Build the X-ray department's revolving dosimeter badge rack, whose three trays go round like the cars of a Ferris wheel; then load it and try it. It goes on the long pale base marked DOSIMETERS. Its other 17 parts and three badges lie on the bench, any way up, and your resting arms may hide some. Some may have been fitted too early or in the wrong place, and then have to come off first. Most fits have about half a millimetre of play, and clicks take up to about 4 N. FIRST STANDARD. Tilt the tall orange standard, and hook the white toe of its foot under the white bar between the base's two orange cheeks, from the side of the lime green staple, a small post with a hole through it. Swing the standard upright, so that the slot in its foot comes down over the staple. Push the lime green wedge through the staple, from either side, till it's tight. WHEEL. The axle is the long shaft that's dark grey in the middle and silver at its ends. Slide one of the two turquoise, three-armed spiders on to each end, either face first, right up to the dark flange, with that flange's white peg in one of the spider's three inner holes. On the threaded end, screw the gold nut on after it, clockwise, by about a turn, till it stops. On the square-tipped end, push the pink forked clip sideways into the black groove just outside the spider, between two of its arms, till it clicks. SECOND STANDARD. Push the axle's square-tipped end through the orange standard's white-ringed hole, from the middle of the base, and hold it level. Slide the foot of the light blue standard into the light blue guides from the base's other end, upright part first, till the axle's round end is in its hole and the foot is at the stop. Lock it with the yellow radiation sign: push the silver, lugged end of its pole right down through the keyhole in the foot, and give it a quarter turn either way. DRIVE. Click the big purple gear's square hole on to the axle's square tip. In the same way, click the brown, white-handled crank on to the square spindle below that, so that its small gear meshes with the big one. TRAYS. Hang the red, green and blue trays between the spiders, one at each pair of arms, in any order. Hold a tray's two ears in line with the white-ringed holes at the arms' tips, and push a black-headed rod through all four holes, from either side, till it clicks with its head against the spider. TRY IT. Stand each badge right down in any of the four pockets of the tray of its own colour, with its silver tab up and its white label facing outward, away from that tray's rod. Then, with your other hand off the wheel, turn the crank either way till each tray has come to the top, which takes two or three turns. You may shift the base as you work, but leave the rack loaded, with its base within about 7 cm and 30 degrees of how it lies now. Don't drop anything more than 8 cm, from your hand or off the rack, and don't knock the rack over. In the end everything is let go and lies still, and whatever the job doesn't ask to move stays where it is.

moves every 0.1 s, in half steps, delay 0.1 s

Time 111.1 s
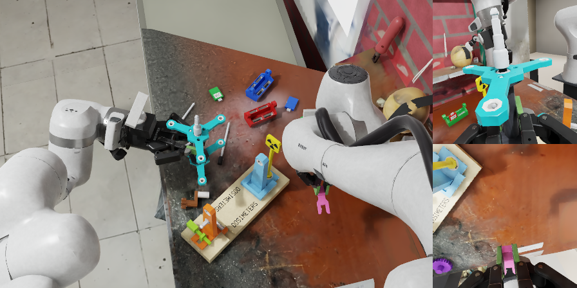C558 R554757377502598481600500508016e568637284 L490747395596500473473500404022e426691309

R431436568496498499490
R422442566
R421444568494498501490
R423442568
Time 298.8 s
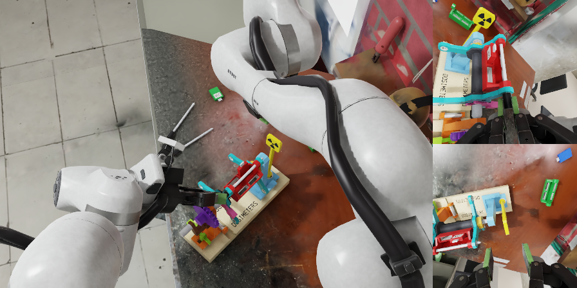C558 R531730408511599489575499566056e554644300 L502748363582553519555433450013e456638259

R549498549498504498500 L512510487518500517490
R546504549495506497500 L512510489518498519490
R536526541496506499500 L512512489516498519490
R530546534496504499500 L512512489516500519490
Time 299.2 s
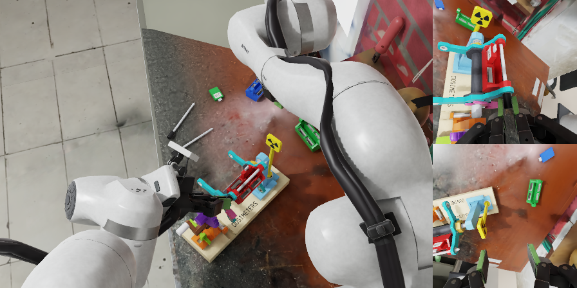C558 R540731417512598486577500563061e552648308 L504750361575560527563448442013e457636252

R524558525498504498500 L510512490516500519490
R522558526498506498500 L508514490516498519490
R522558524 L508514490518498519490
R522562524498504498500 L508514492518500519490
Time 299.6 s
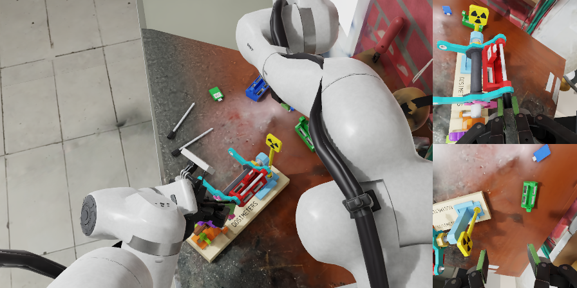C558 R546744422512598484579500561061e551654316 L506752360566566535569465437013e458636248

R519562522500504498500 L508514492516500517490
R517560523498506498500 L507514494516500517490
R517560523498506498500 L505514495516498515490
R520562524498506498500 L505512495511498512490
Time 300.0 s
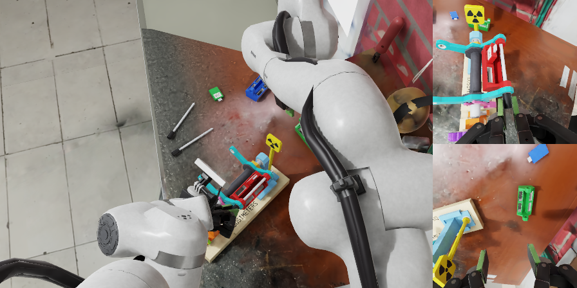C558 R550758427513598482582500558061e550660323 L507754358558569543572481433013e459635246

R518562527 L503508497508500508490
R518560525498504498500 L502508500508500508490
R520562524498506498500 L500506500505500505490
R520562524498506498500 L502506500
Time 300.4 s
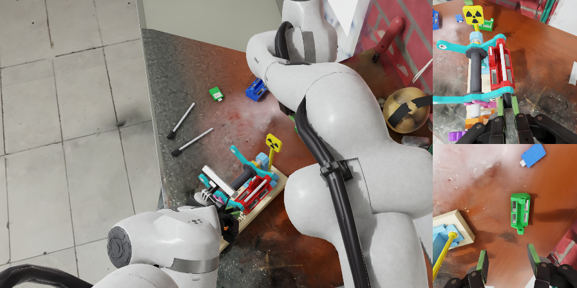C558 R554771431513597480584500555061e550668330 L508755358554570547573489433013e460635246

R519562522498506500500
R517560523498504500500 L500504500498500500514
R518562525498504498500 L500502500498500500514
R515552523498504498500 L500502500498500500514
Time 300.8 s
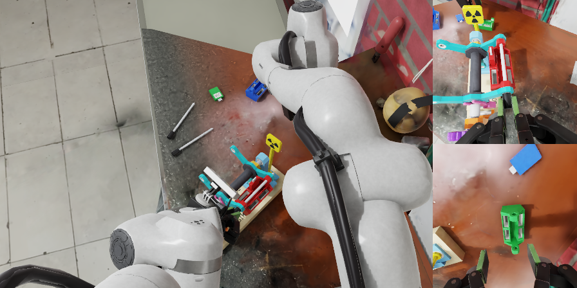C558 R559785436513597478585500552061e551678336 L508755358554570547573488433020e460635246

R510542518 L500502500500500500507
R509532514498504500500
R506516507 L487484488
R501504504 L475466479
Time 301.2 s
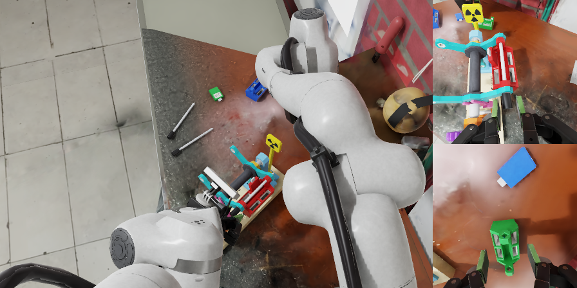C558 R561793439513597477587500550061e552685340 L507755358554570547573488433027e459635243

R496492501 L460450474
R496494499 L458450476
L460462515498498500500
L467472546
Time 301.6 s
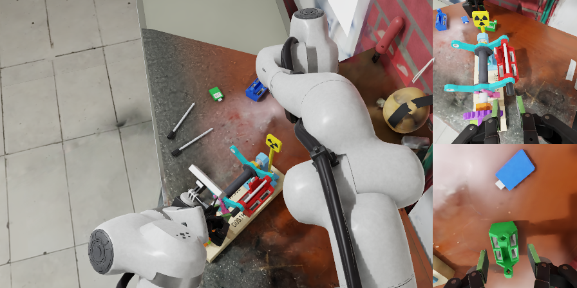C558 R561792439512597477587501550061e553686341 L499745355553570548574489434027e456635235

L475482556500498502500
L475486556500496502500
L473484553
L470480562500496502500
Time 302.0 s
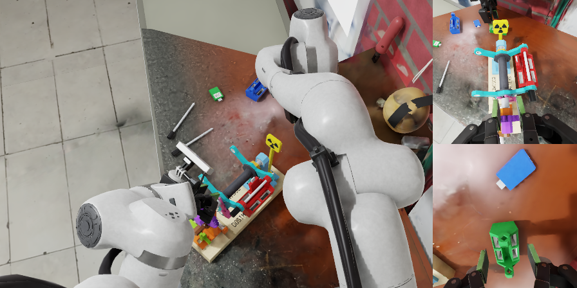C558 R561792439512597477587501550061e553686341 L494742366552570549575490435027e456635239

L481488543
L482502541500496502500
L476512548
L468516568500494502500
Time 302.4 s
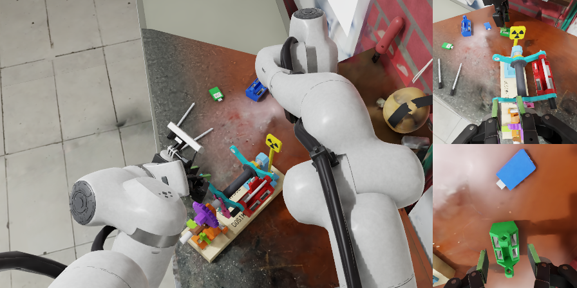C558 R561792439513597477587501550061e553686341 L488741377549571551578491438027e457635247

L482510547
L486516538
L479522543500498502500
L470536562500496502500
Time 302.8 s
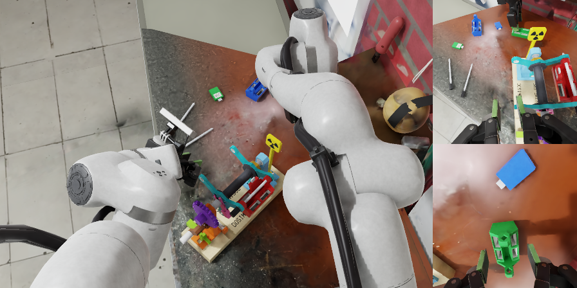C558 R561792439513597477587501550061e553686341 L483745387547571552579492439027e459637257

L483524545
L486518538502496502500
L477520544
L470536562500496502500
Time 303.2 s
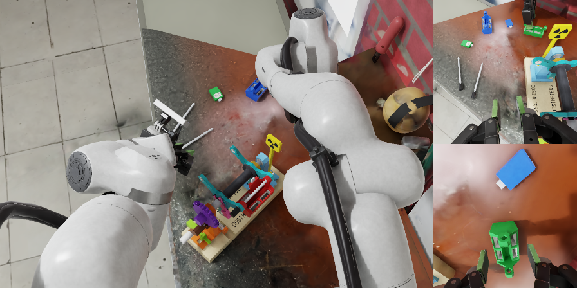C558 R561792439513597477587501550061e553686341 L479750396544572554581494442027e460640267

L481526545
L486522538502496502500
L484530538
L477550554500496502500
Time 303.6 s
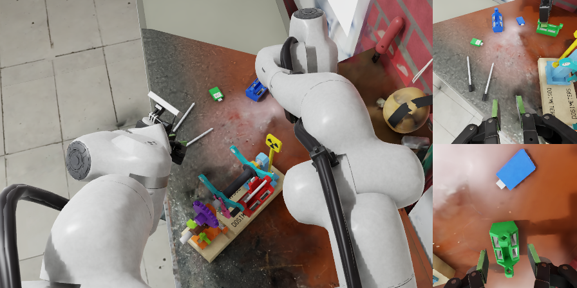C558 R561792439513597477587501550061e553686341 L475755404543572555582495443027e461644276

L484534540
L488528531502496502500
L488538527
L482562541502496502500
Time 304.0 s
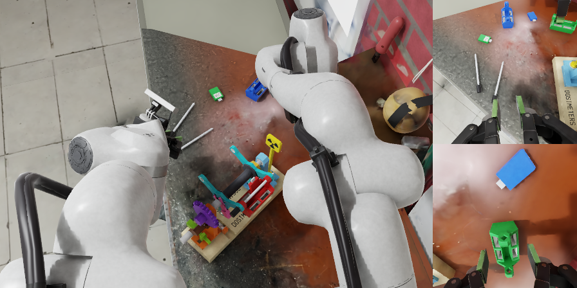C558 R561792439513597477587501550061e553686341 L471765412540573556584496445027e461651286

L489542533
L490532529502496502500
L488538529
L480560541500494502500
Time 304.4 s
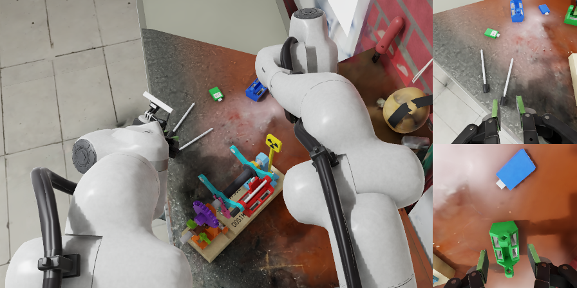C558 R561792439513597477587501550061e553686341 L468774419538573557585497447027e462658294

L487542534
L492528528
L493528524502498502500
L488540527
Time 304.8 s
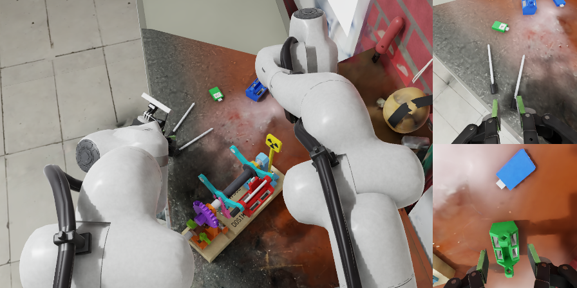C558 R561792439513597477587501550061e553686341 L465783425536573558586498449027e462665301

L489532525502496502500e489532525
L494516518
L496510511
L498512509
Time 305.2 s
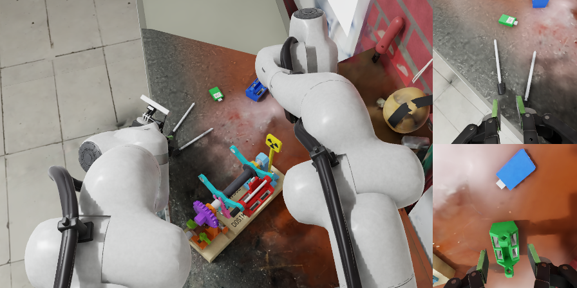C558 R561792439513597477587501550061e553686341 L463789428534573559587499451027e461670305

L498508511
L498510509
L496510511500498500500
L498510509
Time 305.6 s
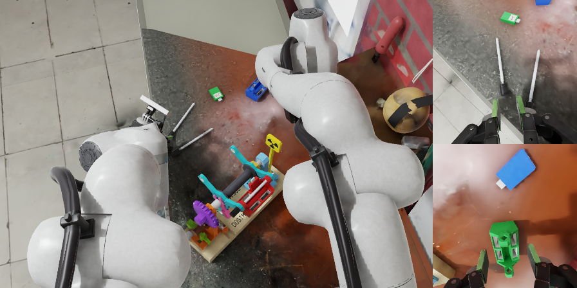C558 R561792439513597477587501550061e553686341 L463791430534573559587499451027e460673307

L496510509
L499506506
L499502504
hold
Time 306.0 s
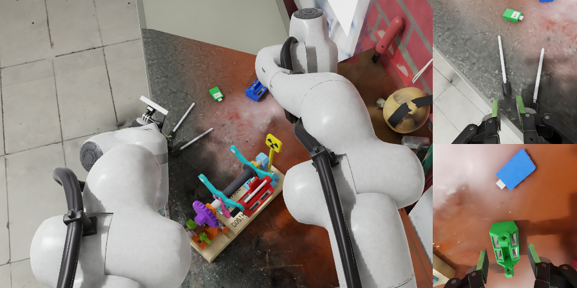C558 R561792439513597477587501550061e553686341 L462793431534573559587499451027e460675308

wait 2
R503514495 L506508511
R504528491 L511518520
R503526493 L510518518
R500522498 L507516515
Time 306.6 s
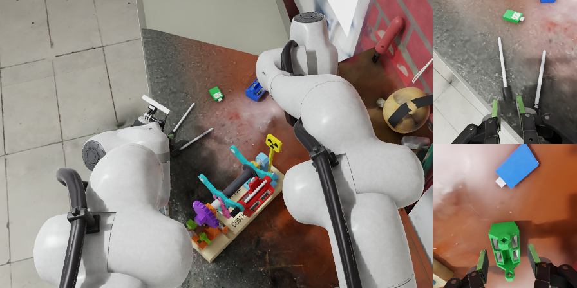C558 R561796437513596477587501550061e552686341 L464796434534573559587499451027e461677310

R500516498 L505508513
R502520498 L507512513
R502520498 L506514511
R500510500 L504506507
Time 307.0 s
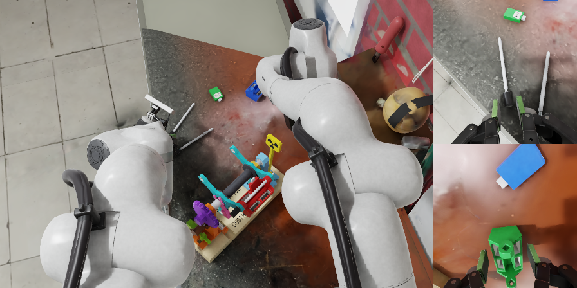C558 R562799436513596477587500550061e552686341 L465798436534573560587499451027e462681311

R502510500 L504506507
R502514500 L504508507
R502518500 L504512509
R500512502 L504506507
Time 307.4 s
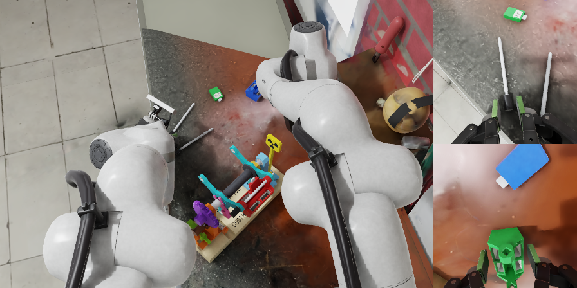C558 R562801436513596477587500550061e552687341 L466799437534573560587499451027e462683312

R498504502 L501502504
hold
R500502502500500500460 L500498500500498502472
R500502502500500500460 L502500500500498502472
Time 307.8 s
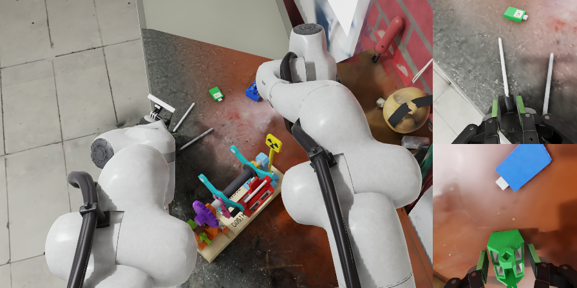C558 R562801436513596477587500550058e552687341 L465800438534573560587499452025e462684313

R500502502500500500460 L502500500500500500475
R500502502500500500460 L500498500500500500485
R500502502500500500460 L496498501500500500488
R500502502500500500460 L502500500500500500488
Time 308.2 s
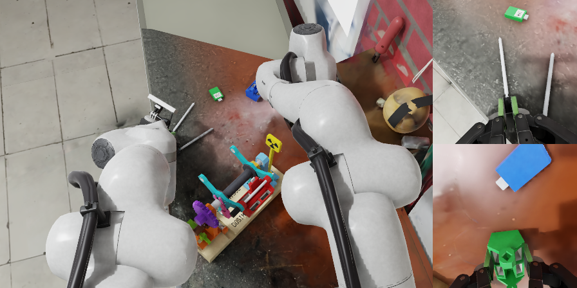C558 R562801436513596477587500550045e552687341 L465800438533573560588500452012e462684313

R500502500500500500460 L502500500500500500488
hold
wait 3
R498478500 L500478498
R496454501 L500454498
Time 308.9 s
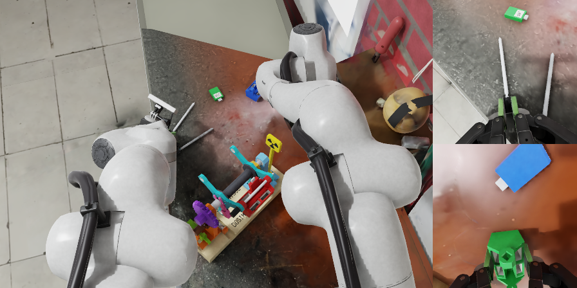C558 R562801436513596477587500550045e552687341 L466799438533573560588500452012e462681311

R472436502500512500490 L498444472495502495490
R451438500500522500490 L499454447492504490490
R435456504500524500490 L494468428489506486490
R436464506498526500490 L495468429489506486490
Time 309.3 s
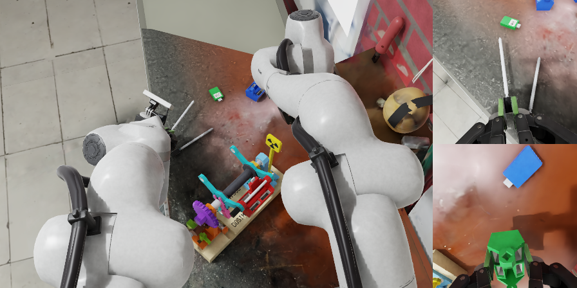C558 R553790437510597476592500539045e551684340 L465789430539573557587492451012e460672306

R440464507498526500490 L497472429489508486490
R440464507498526500490 L497474431489506488490
R437464503498526500490 L495472431489506486490
R437462503498524500490 L495472429489506486490
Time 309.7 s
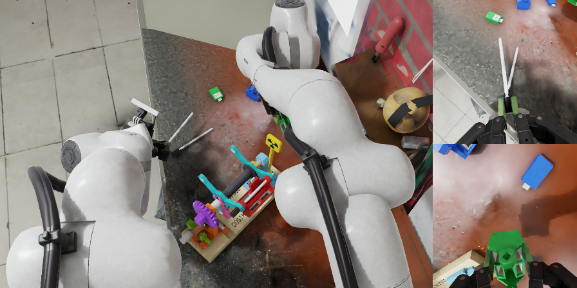C558 R541784438505596474598500520045e549686340 L464783416548573549583480449012e457662299

R464476504500514500490 L497482456494504491490
R464478494500514500490 L497482456494504493490
R454474485498522500490 L503480446492506490490
R435462481498526500490 L494470428489506486490
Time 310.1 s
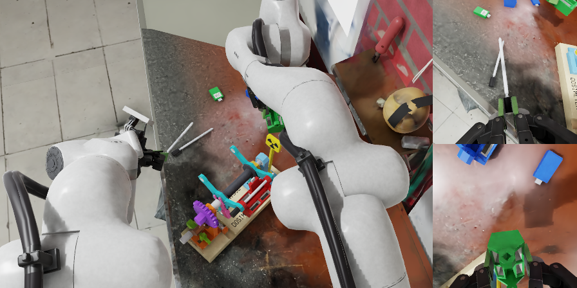C558 R532780438501596474600501506045e547687340 L464779406554572544580471447012e455656293

R460472486498516500490 L490476453494504491490
R466478485500514500490 L497482458494504491490
R458476476500522500490 L503482448492504490490
R436464469500526500490 L494470428489506486490
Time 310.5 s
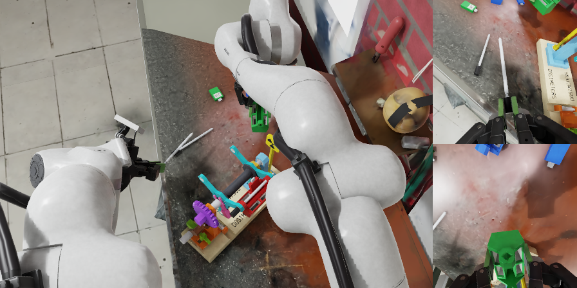C558 R523775435497596473600500492045e544684338 L463775395561569539576462447012e452651287

R460474478500514500490 L494476452494504491490
R470480482500514500490 L497482458492504492490
R461476480500522500490 L501482449492504490490
R438464468500526500490 L494470428489506486490
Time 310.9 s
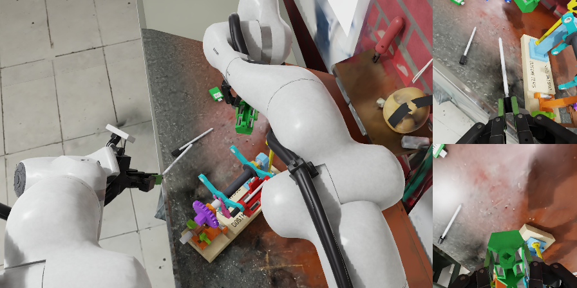C558 R514771431494596474597500478045e542679334 L463771385567566533571453448012e451647281

R460474478500514500490 L492476453494504491490
R472484475498516502490 L497482458492506493490
R467482470498522502490 L501482449492506490490
R447468456500526502490 L494470428489506486490
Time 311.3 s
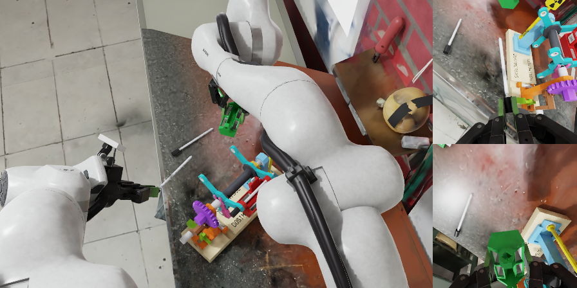C558 R506767426490596474593500464045e540673330 L462766374573563527566445448012e449644275

R465476469502514500490 L490478453494502491490
R478486466500514500490 L497480458494504493490
R478488456498522500490 L501480449492504490490
R460476439500526502490 L494470428489506486490
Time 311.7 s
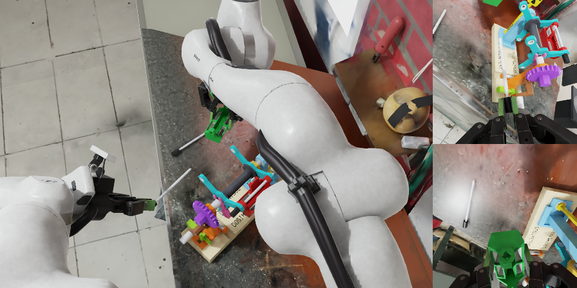C558 R499764418486596475587500451045e538666324 L461761363578558522560438450012e448642269

R475480458502516500490 L492478453494504491490
R481488461500516500490 L503484469494504493490
R476488454498522500490 L512484471492504492490
R462478439500524502490 L510478461492504490490
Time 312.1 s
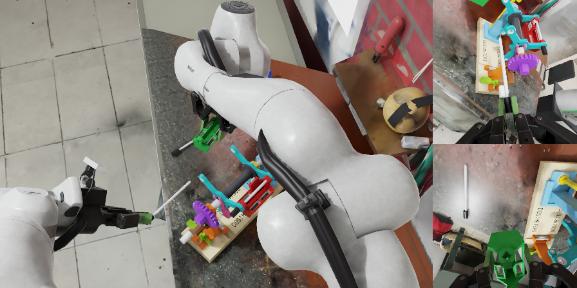C558 R493761410483596477579499439045e539659316 L462757355583554517554431452012e447640265

R477480458502514500490 L501484475497502495490
R506500470500508500490 L508496500
R519512473500506500490 L516502515
R513508464500506502490 L516502519
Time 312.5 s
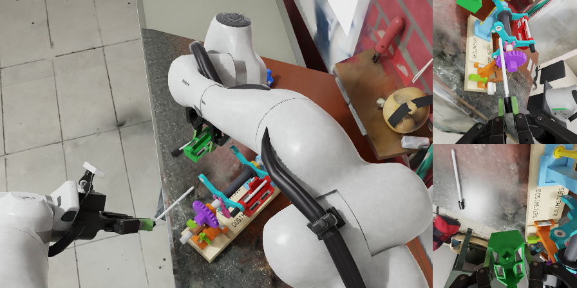C558 R491761402482596479574499433045e540653310 L463755353584552515552429452012e447639263

R507500468 L510502516
R504498481500504502490 L504500509
R508502488 L503502505
R508502488
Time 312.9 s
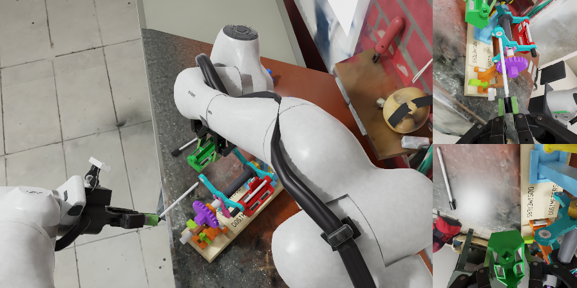C558 R492762398481596480572500431045e542650307 L465755354584552515552429452012e447640264

R509502486
R510500488
R510500488
R510502488
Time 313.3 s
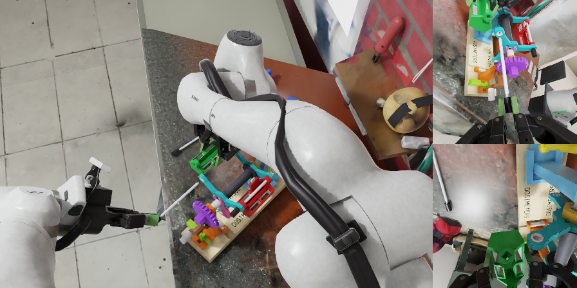C558 R494763396481596480572500430045e543649306 L465755354584552515552429452012e447640264

R507500492
R503496495
R500494498
R500494498
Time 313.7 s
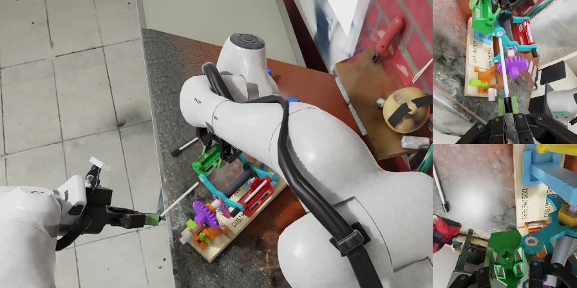C558 R495763395481596481572500430045e543649305 L465755355584552515552429452012e448640264

R499496496
R499496496
R502496498
hold
hold
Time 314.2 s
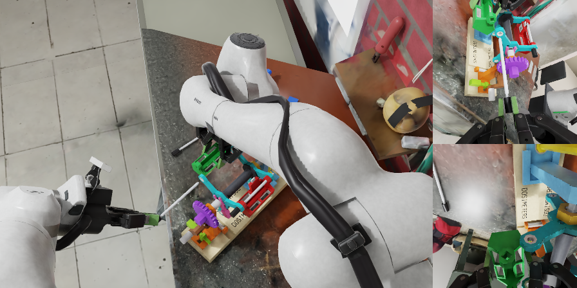C558 R495763395481596481572500431045e543649305 L465755355584552515552429452012e448640264

hold
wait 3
R503502495500496498490 L502498502
R508502492502494498490 L505498505
R511504494503488495490 L506498507
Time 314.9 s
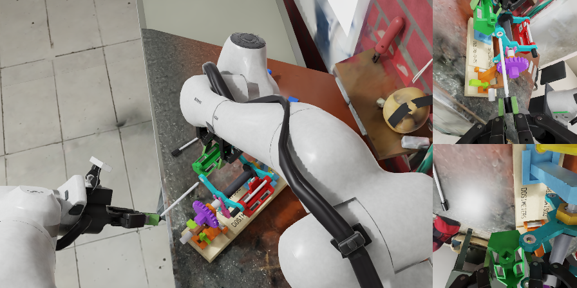C558 R496763394481596480574500432045e543648304 L465755355584552515552429452012e448640264

R509504496507486494490 L506498507
R505504497505490495490 L503500503
R503504495503496497490
R502502498
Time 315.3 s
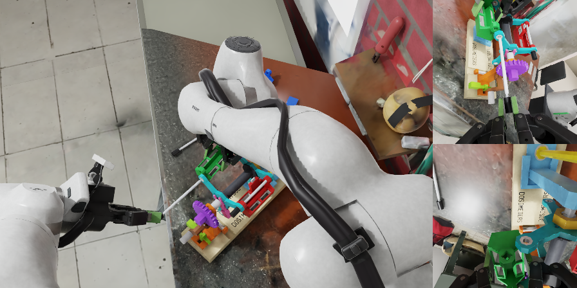C558 R497764393485597481578500437045e544648303 L466755356584552515552429452012e448640265

R500502498
R499502496
R503504495500502500490
R507504492498508500490
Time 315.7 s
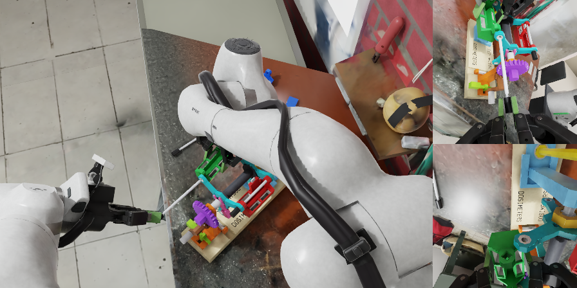C558 R497764392485597481578500437045e544647303 L466755356584552515552429452012e448640265

R508506492497510503490
R508506492497508503490
R509506494498506502490
R507506494498506502490
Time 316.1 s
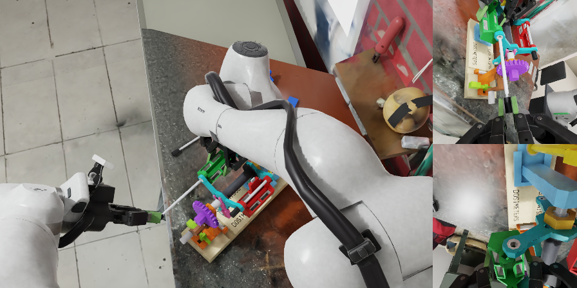C558 R499765390482596480574499433045e545647303 L466755356584552515552429452012e448640265

R507504496498506502490
R506504499
hold
hold
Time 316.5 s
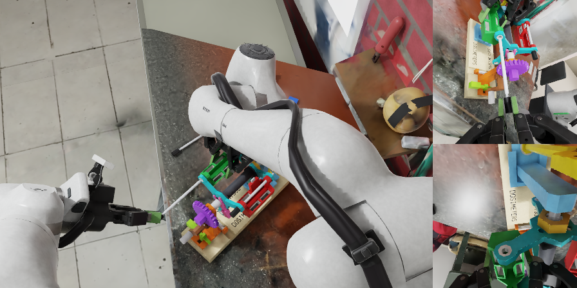C558 R500766390481596479572499431045e546647302 L466755356584552515552429452012e448640265

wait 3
L503500503
L506502507
L508502510
L509502512
L509502512
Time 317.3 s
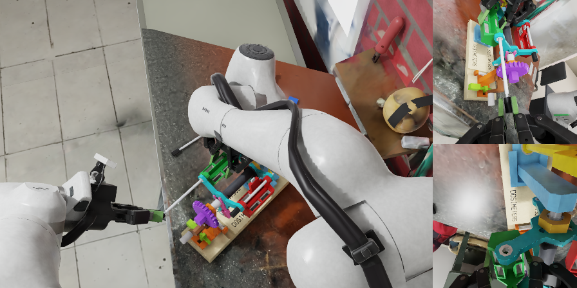C558 R500766390481596479572500431045e546647302 L468755357584552515552429452012e448640265

L508502510
L508502510
L509502512
L509502512
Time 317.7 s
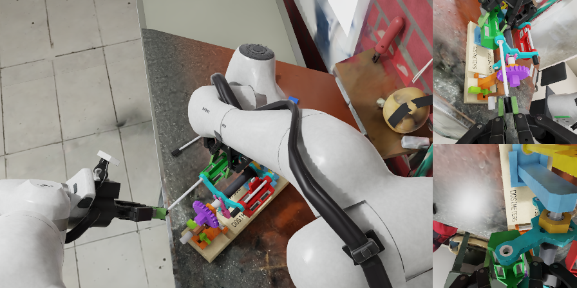C558 R500766390481596480572500431045e546647302 L469755359584552515552429452012e448640266

L509502512
L509502512
L509502512
L511502512
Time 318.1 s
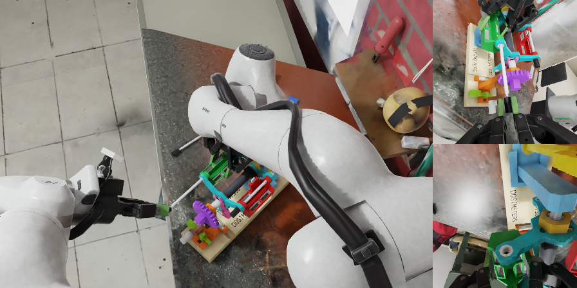C558 R500766390481596480572500431045e546647302 L471755360584552515552429452012e449641267

L511500512
L509500512
L509500512
L509502514
